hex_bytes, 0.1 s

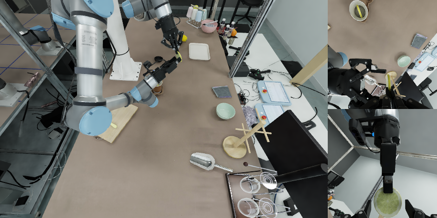R 80 479 680, 76 -41 51, 27 -50 -82, 75. L 75 448 698, 39 84 -38, 88 -21 42, 6. Camera 914, 1 82 57, 100 -1 0

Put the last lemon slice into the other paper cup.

80080080080080080027783A87875D812825801FFA
